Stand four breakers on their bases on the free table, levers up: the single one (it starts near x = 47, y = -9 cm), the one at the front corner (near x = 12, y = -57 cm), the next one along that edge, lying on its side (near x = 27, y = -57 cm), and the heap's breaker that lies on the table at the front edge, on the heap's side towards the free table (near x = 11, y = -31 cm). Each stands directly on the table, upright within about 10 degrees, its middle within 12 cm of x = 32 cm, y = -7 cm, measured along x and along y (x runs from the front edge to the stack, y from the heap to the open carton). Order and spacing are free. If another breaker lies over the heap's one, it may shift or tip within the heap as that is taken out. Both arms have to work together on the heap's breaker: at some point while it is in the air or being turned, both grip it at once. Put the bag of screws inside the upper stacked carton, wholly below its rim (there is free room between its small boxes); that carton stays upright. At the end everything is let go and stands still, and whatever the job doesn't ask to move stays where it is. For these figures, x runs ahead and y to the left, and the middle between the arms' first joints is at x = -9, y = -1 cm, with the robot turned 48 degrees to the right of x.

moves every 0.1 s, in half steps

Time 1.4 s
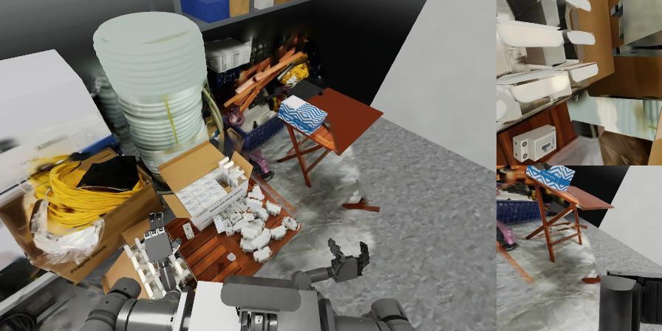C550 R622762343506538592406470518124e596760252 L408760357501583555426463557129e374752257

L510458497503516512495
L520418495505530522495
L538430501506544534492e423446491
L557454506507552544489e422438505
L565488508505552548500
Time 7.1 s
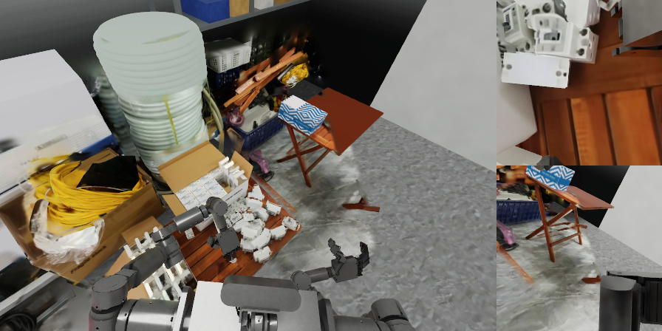C550 R622762343506538592406470518124e596760252 L471795355443569545566571476109e421721333

L525502448500506500500e502544474
L527502448e510546469
L528502446500504500500
L526502446
L527502448500504500500
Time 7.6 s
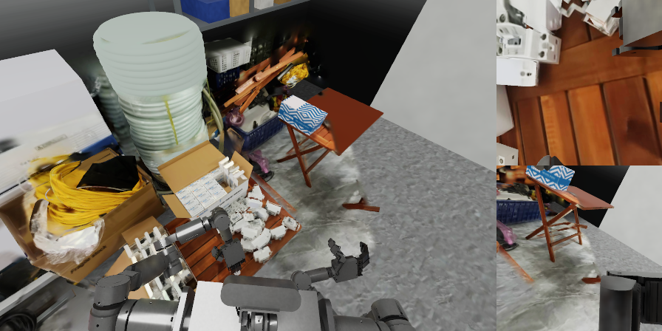C550 R622762343506538592406470518124e596760252 L477795342444568547565571473109e422730327

L527500448e518538467
L526500446e521542458
L519502459
L512502473
L505500488
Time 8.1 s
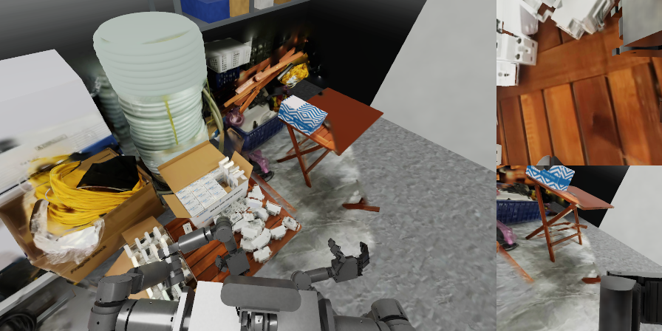C550 R622762343506538592406470518124e596760252 L482795331444568547565571473108e425737321

L502500496e509510487
L500490500e511508487
L498478500
L525488486500498498460
L550504471498498496460
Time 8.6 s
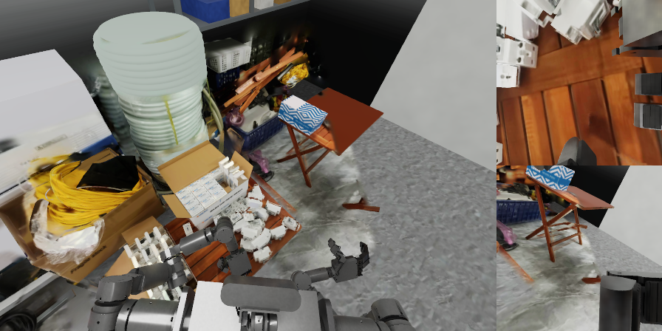C550 R622762343506538592406470518124e596760252 L486793329445569547565571473059e429738318

L571514455498496496518e554514462
L581516448498494496500e565514451
L577534447500496498500
L565554449502496504500
L542562465503498508500
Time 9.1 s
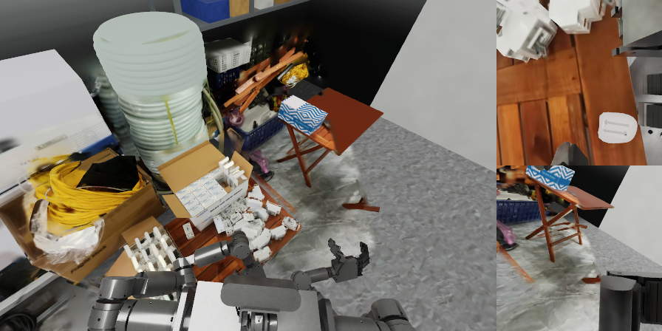C550 R622762343506538592406470518124e596760252 L504803317442569544566571476067e442740309

L525560478505500510500
L511552489507500510500e536498469
L506544496507500508500e532498470
L502522498
L502504500
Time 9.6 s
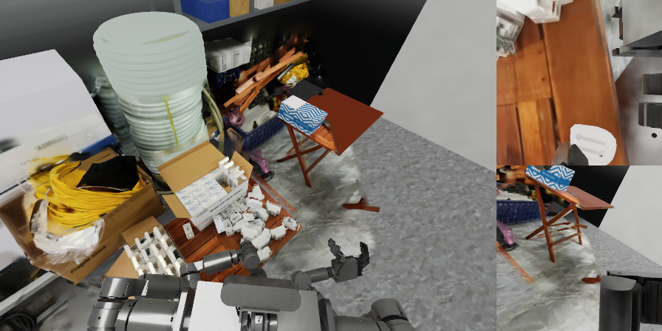C550 R622762343506538592406470518124e596760252 L506813314438563547561576479067e449739304

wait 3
L500502500
L498504500
L498504498
L498504498
L498504500
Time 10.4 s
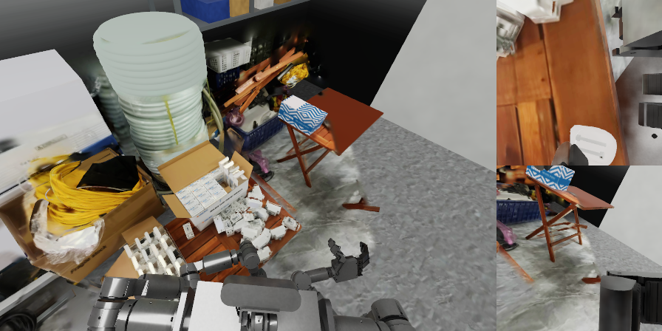C550 R622762343506538592406470518124e596760252 L506814315438563547561576479067e449739303

L498504500e505506486
L498504500e507506483
L500504498
L500504500
L500504500
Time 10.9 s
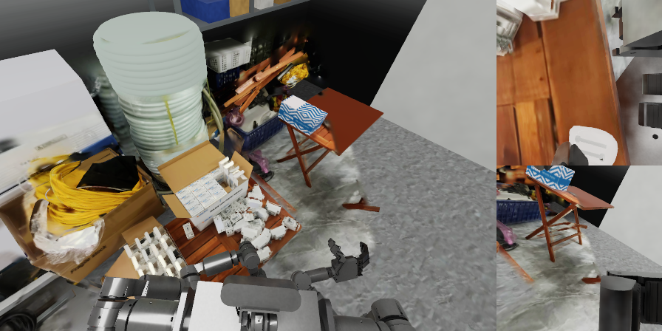C550 R622762343506538592406470518124e596760252 L505815315438563547561576479067e450740302

L500504500
L500504500
L500504500
L500504500
L500506500
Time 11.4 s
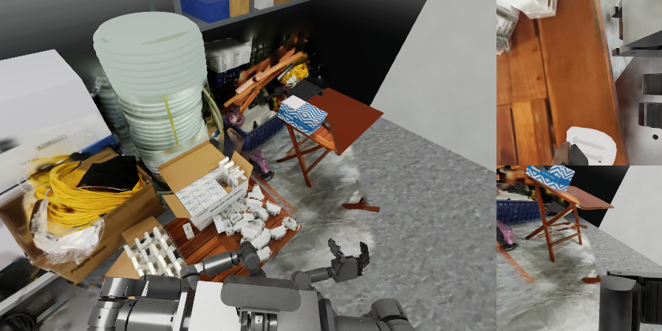C550 R622762343506538592406470518124e596760252 L505816315438563547561576479067e450740302

L500506500
hold
L500502498
L500504500
L500506500
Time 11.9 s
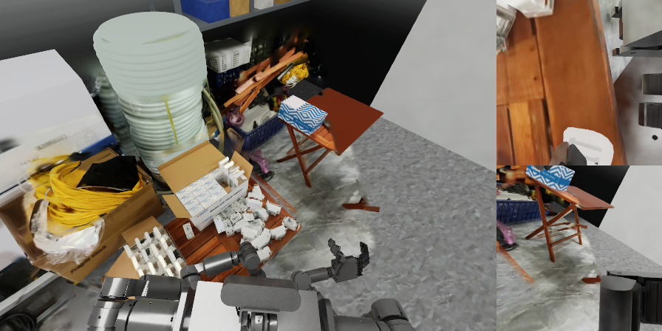C550 R622762343506538592406470518124e596760252 L505817314438563547561576479069e450740301

L500500500
L500500500
hold
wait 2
L500502502
L500506502
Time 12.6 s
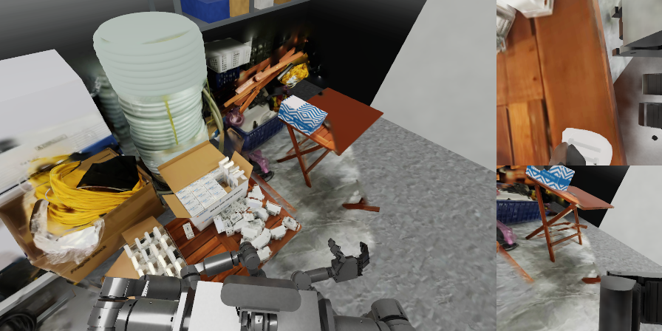C550 R622762343506538592406470518124e596760252 L505817315438563547561576479070e450740302

L502502500500500498490
Re479496487 L502498500500500498490
R483512517491486491500e491498485 L500498500500502500493
R466524534485474483500 L500500500500502500489
R451534551478462475460 L502500500500500500493
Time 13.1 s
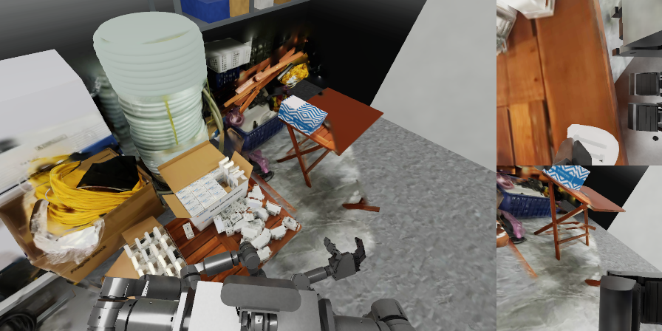C550 R617765348497544590403479508097e597760251 L505816315438563547561576479041e450740302

R442542562474454472460 L502498500500500500488
R440542564472450470496 L500496498500500500496
R440542564472450468487 L500498498500500500490
R438542564474450470500 L502500498500500500496
R438544566474450470500 L502500498500500500494
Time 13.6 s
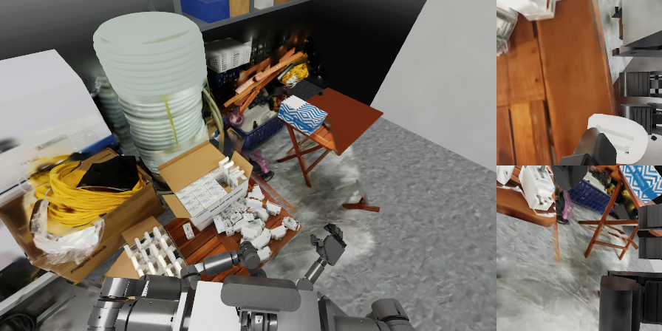C550 R601777365477569569406504465065e612761254 L506816314438563547562576479016e450740301

R438544566472452470500 L504498496500500500482
R438542564472452470500 L506496494500500500488
R436540564474450472500 L504492494
R438542564474450472500 L504488496
R442540560474454474500 L502466498
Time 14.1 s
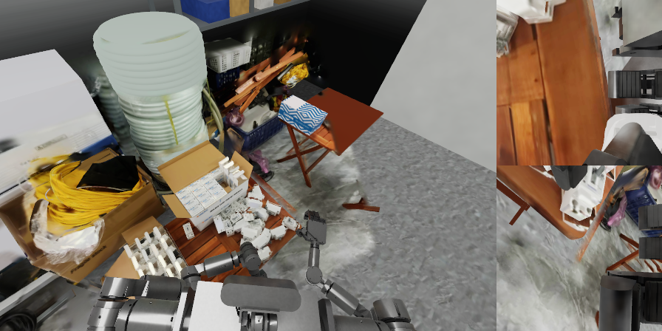C550 R585788382476590537434513426065e625758268 L506813313438563547562576479000e450740301

R444536556476458476500 L498446500
R453528545481466481500 L485434515
R460522535485472485500 L472428528
R477512518491484493500 L481458519
R490500507 L494490504
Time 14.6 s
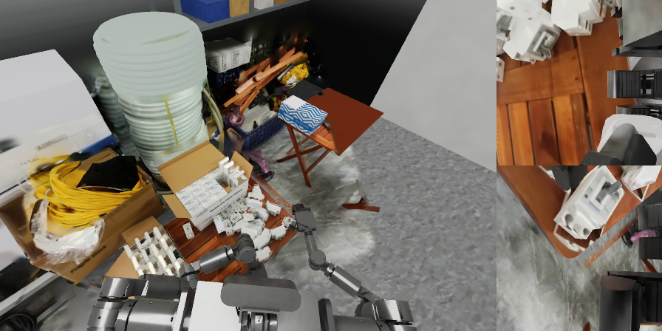C550 R577794392484597519455510411065e630753282 L503799317438563547562576479000e449740303

R494498500
R494500500
R496500498
R496500498
hold
hold
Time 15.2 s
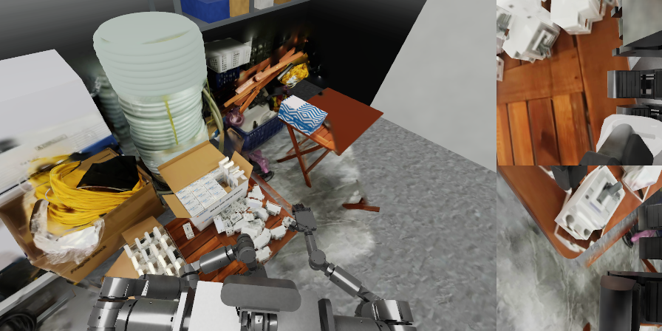C550 R576794391484597519456510411065e630752282 L503800317438563547562576479000e448741303

hold
R498518502494498504500 L522484529519492489500
R498538506486496507500 L542466557539484479500
R500538506486496507500 L557454578546478463500
R501530508488496505500 L566446592547474449500
R501524508490498503500 L555446608544478443500
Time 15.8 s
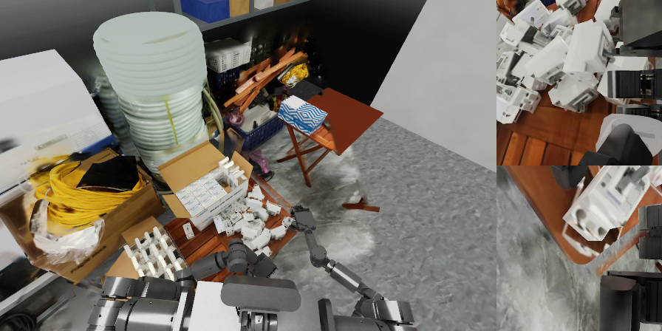C550 R577802393479598508458499409066e630751285 L516789335449563559583553515000e441747299

R501518508494498504500 L542446619542484441500e457540457
R500510504 L523448627546494443500e449538459
L511450626548500445500
R500500500500500500460 L490448617548502445500
R500500500500500500460 L475440610548502445500
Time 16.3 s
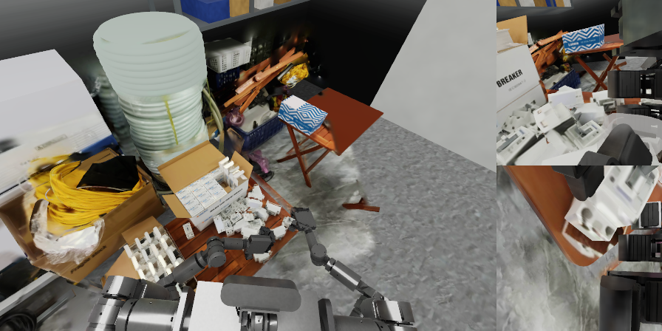C550 R577804393477597506459496409031e630751286 L521775365478551583596499527000e425755294

R500500500500500500491 L445444610537486453500
R500500500500500500491 L419452612525472458500
R500500500500500500491 L409456606513462459500
L403462601501454458500
R496484506 L412458590493452450500
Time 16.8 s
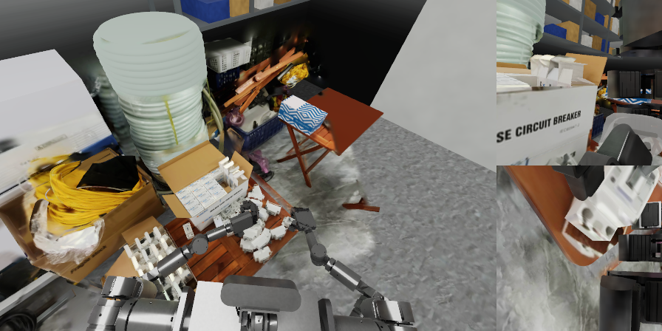C550 R577804393478597506459496409031e630750286 L499760396470541586573452549000e409754297

R495466512502500500490 L423454579482448447500e506498504
R497476508 L461476543489474463500e463474551
R488466507504498504490 L465472544489472453500e475474552
R479442509506496504490 L460458555488462439500e467470574
R484460507 L456456559488458435500e400468627
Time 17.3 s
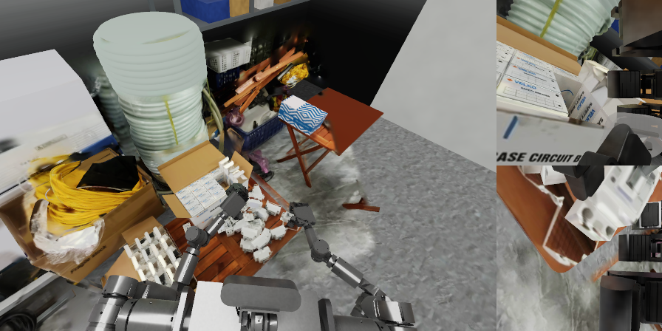C550 R573793396475596510461499408031e631749288 L486749411468565569527437573000e440751285

R496490502 L456456563494456434500e336490659
L452472565496448438500e311516667
L448486568498440440500e305534670
L454514563495436450500e321538665
L464536561493434460500e349520665
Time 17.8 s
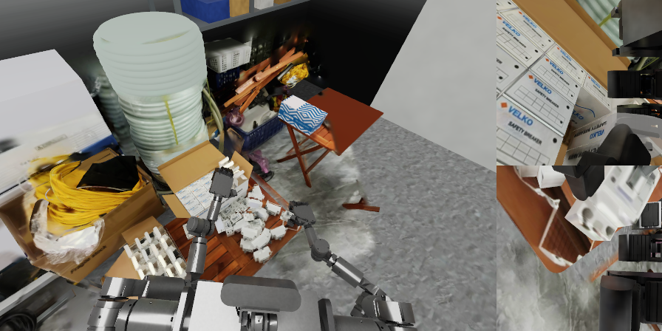C550 R573792396476596510461500408031e631749289 L470745425482589542479454586000e456738290

L500500500500500500500
L500500500500500500500
L532510494491502493500
L516498493
hold
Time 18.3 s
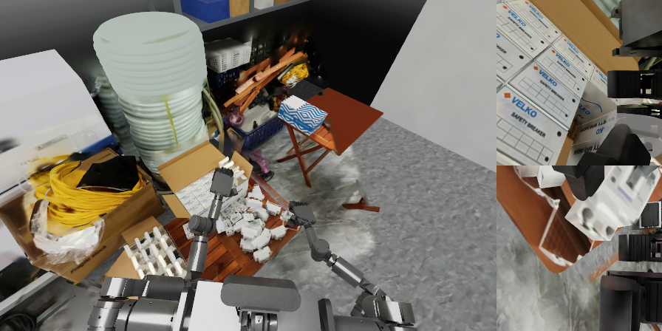C550 R573792396475596510461500408031e631749289 L472747425483591539478458588000e455738292

hold
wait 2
L498500502
L496500504
L496500504502502502500
L496500504
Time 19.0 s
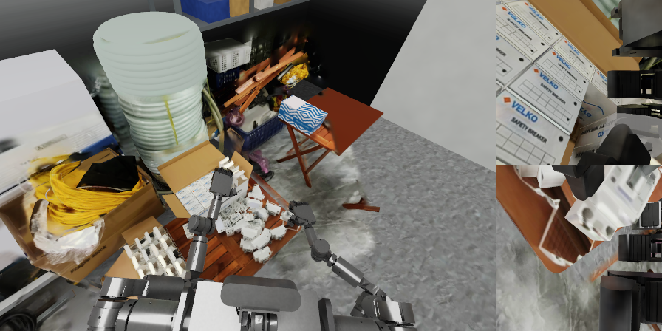C550 R573792396475596510461500408031e631749289 L471747426483590540479457588000e454739292

L496500504
L498498504500502500500
L498498502e476518506
L494500502500502504500
L494500504
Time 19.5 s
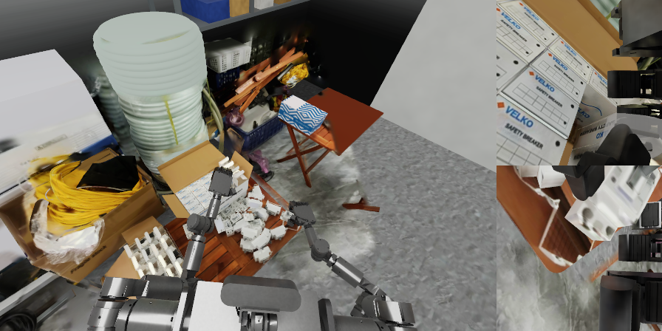C550 R573792396475596510461500408031e631749289 L471747427483590540481457588000e449742294

L494500504500502504500e494502504
L496500504e500498502
L494498502500498506500
L496500502498496502500
L496498504498494504500
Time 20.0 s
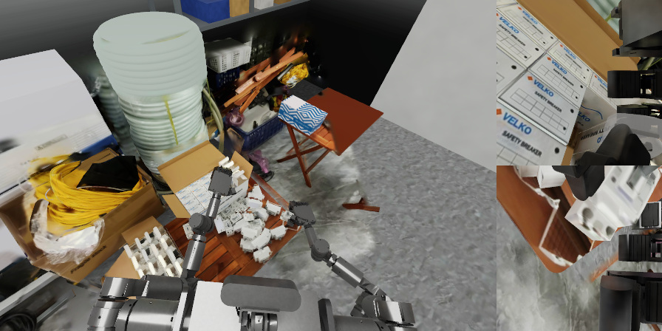C550 R573792396475596510461500408031e631749289 L470747427480590540481457588000e449742294

L496496504498494504500e471514514
L496498502496496502500e453524519
L496502502496496502500
L498500502
L498496502498496502500e477508516
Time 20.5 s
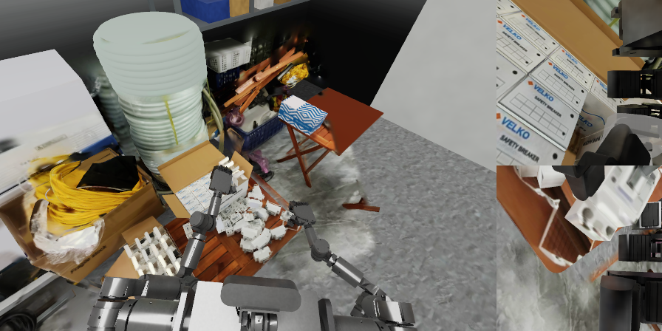C550 R573792396475596510461500408031e631749289 L469746428477590537478458588000e445744297

L498498502498496502500e467510520
L494498502498494504500
L494498504498494504500
L498496504498496504500e479502519
L498496502498496504500e471504522
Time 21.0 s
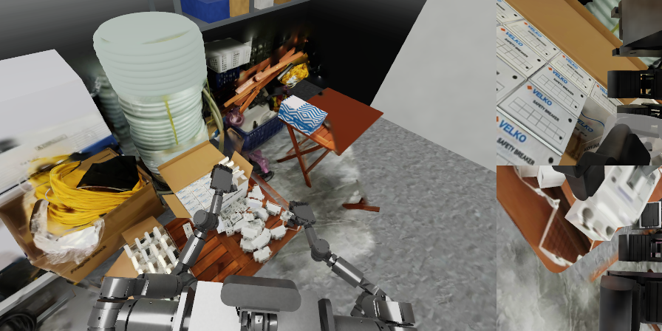C550 R573792396475596510461500408031e631749289 L468745429472590534475459588000e439745301

L494498502498496504500
L496498502
L498498502500494500500
L498502504500492500500e497494514
L498502504500492500500e491494519
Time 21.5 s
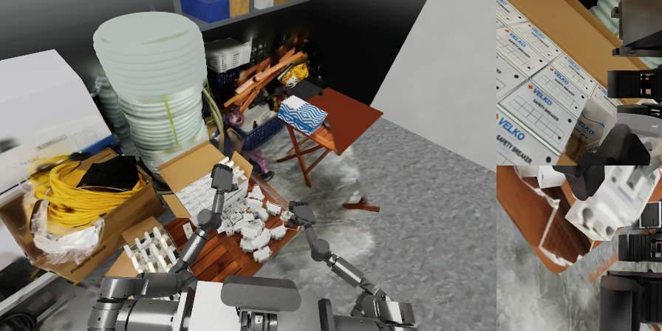C550 R573792396475596510461500408031e631749289 L468746429471590532471460587000e439744304

L494504504500492502500
L496502504500492502500
L500500502504492494500
L502500502507490487500
L500502502507492491500e493494515
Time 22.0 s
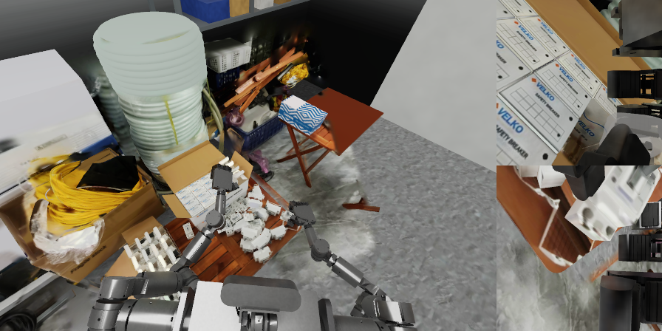C550 R573792396475596510461500408031e631749289 L468747430473591532462460583000e440742306

L500502502504494494500e489496517
L498502504502494494500
L500502504502496494500
L500502502502496496500
hold
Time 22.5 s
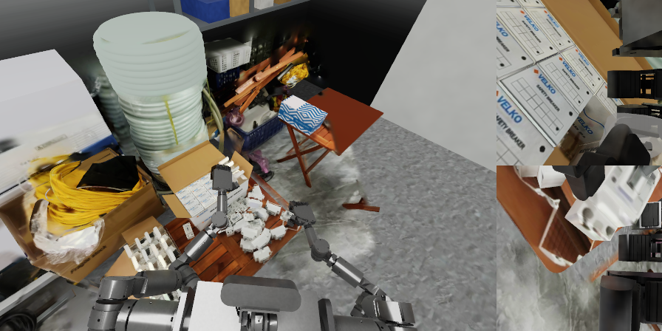C550 R573792396475596510461500408031e631749289 L468747431476592532457460581000e439741308

L500502502502498496500
L502504502e491496513
L500504502500498498500e491496515
L500504502500498496500
L500502502500498496500
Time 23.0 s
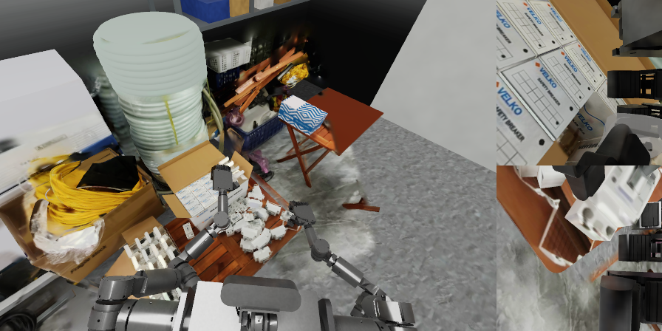C550 R573792396475596510461500408031e631749289 L469748431479592533454462580000e438740310

L500504502500498496500
L500504502
L500504502500498496500
L502504502
L502502502500498498500e495492514
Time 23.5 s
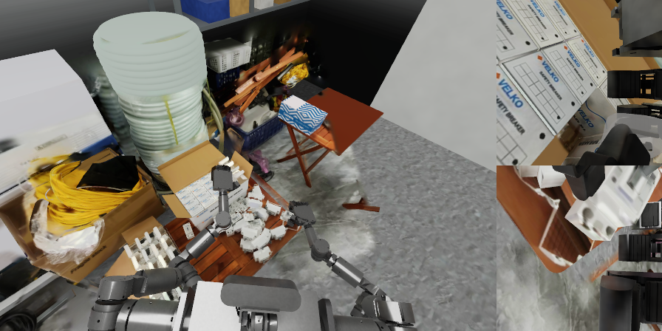C550 R573792396475596510461500408031e631749289 L470749431482593532452463580000e439739311

L500502502500498496500e491492515
L498504504
L500506502498498498500
L500504502
L500502502500498496500
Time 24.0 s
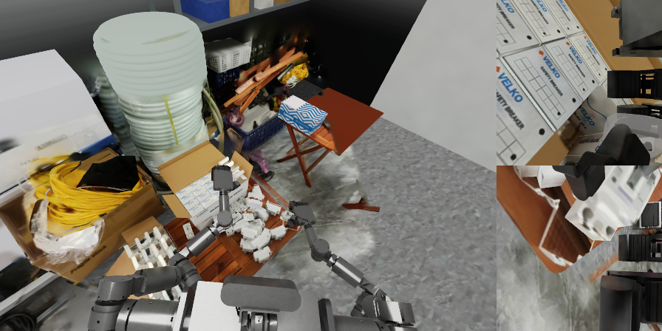C550 R573792396475596510461500408031e631749289 L470750432484594531450465579000e439737313

L500504502
L500504502500498498500
L500504502500498498500
L500502502500500496500e493496511
L500504500e489498511
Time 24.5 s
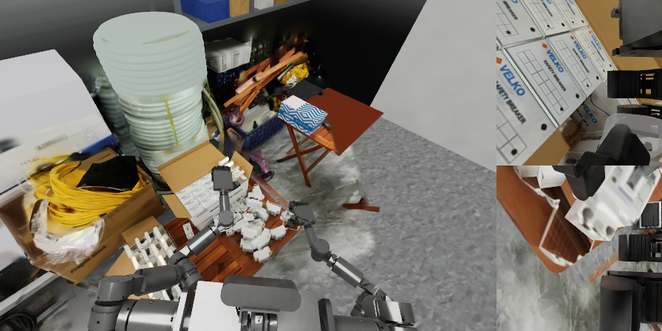C550 R573792396475596510461500408031e631749289 L470752432487594531448467579000e439737314

L498506500
L498504500
L500504500
L500504502
L498504502
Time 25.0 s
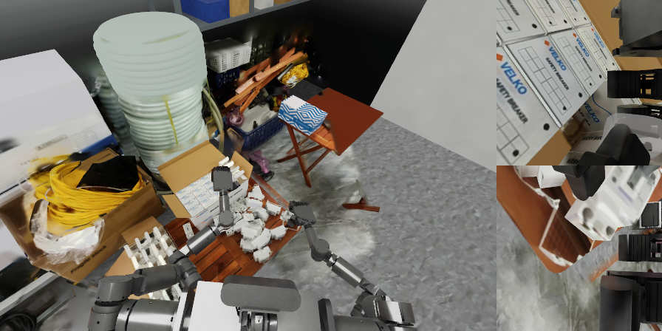C550 R573792396475596510461500408031e631749289 L470753432487594530448467579000e438736315

L498504500
L500504500
L500506500
L498506500
L498504500
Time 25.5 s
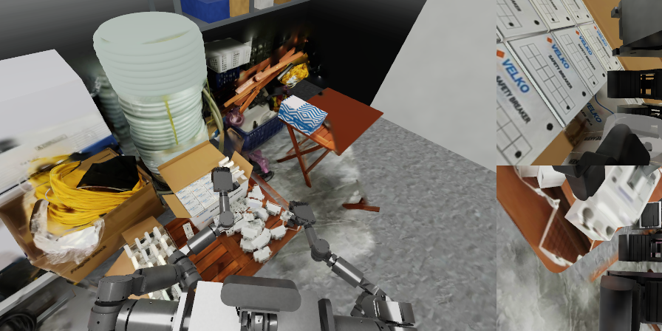C550 R573792396475596510461500408031e631749289 L470754432487594531448467579000e438736315

L500504500e495494510
L500504500e495494510
L498504502
L498504502
L498504500
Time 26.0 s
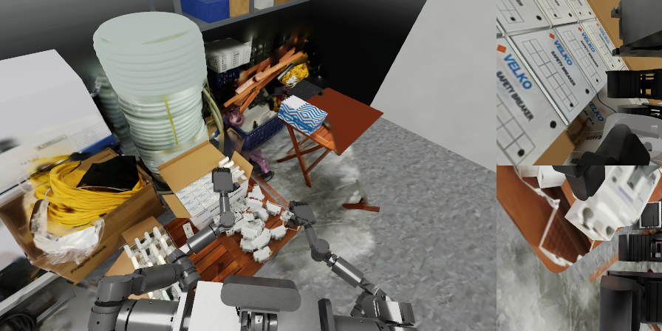C550 R573792396475596510461500408031e631749289 L470755432487594531448467579000e437736316

L500504500
L500506500
L498506500
L498504500
L500504500
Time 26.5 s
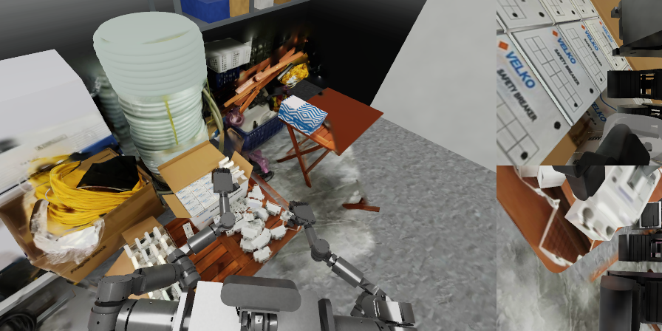C550 R573792396475596510461500408031e631749289 L470757432487594530448467579000e437736316

L500504502
hold
hold
hold
hold
hold
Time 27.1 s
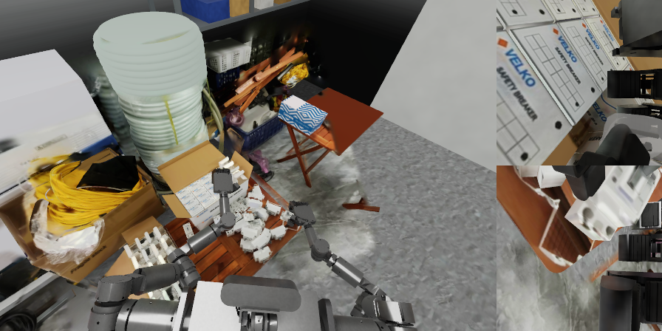C550 R573792396475596510461500408031e631749289 L470757432487594531448467579000e437735316

R471472480500494504490 L500500500500500500522
R439444462502490506490 L500500500500500500522
R414440442503486508490 L500500500500500500515
R403448426500482506490 L500498500
R398460419500480504490e474524470 L500486500
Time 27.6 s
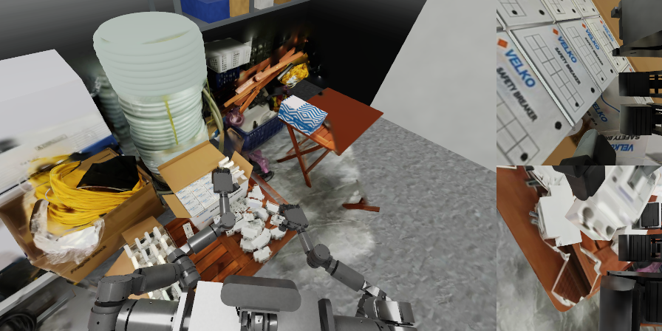C550 R554780383471595508472500404031e631750287 L470757432487594530448467579019e437736316

R396468417500480504490e459532461 L500476500
R390476415498480504490 L502454494
R388480417500480502490 L501436488
R386490422502480500490e436526468 L502432476500500500509
R387496424502480498490e425526461 L502432464500500498509
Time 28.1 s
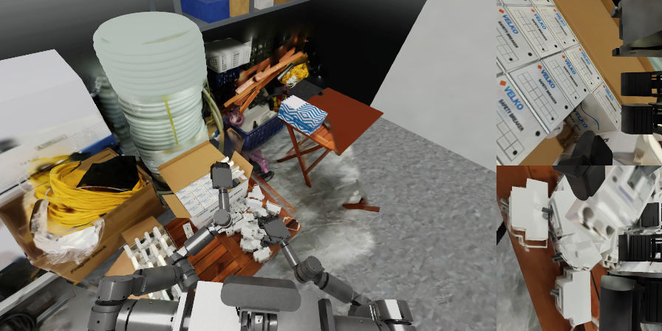C550 R526776361471596503490500400031e618756279 L469741429485594531448466578025e436738314

R383512424500480500490 L502462476500500498505e492510495
R385526428500480500490 L502494494e490500505
R392550439500480498490
R398570447500480496490e418508443
R419578463500484496490e417504435
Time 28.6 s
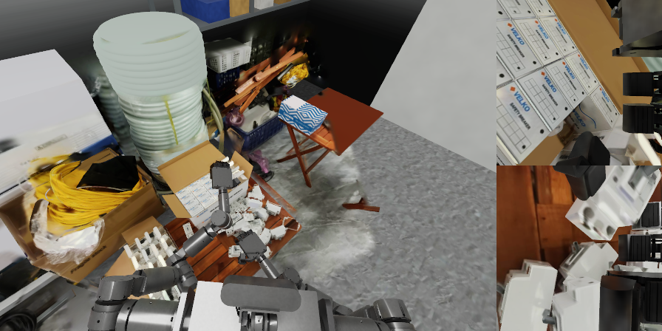C550 R497788345472596497509500400031e599759270 L470738426486594531448466579027e436739313

R434580474496488500490
R457566489498490498490
R470550494500492498490
R486534499e462492475
R496522502e472494474
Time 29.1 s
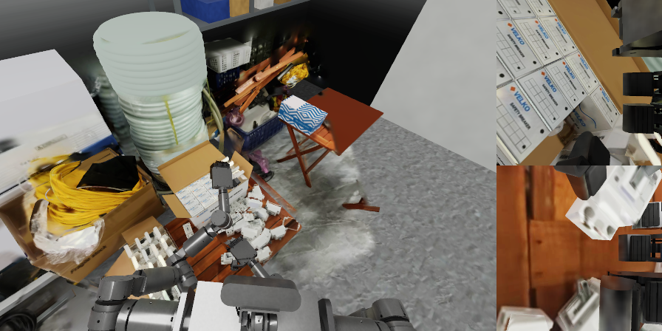C550 R489803342473596494515498401030e587758263 L470738426486594531448467579027e436739313

R500514500
R500510500
R500506500
Re493498492
Re493498490
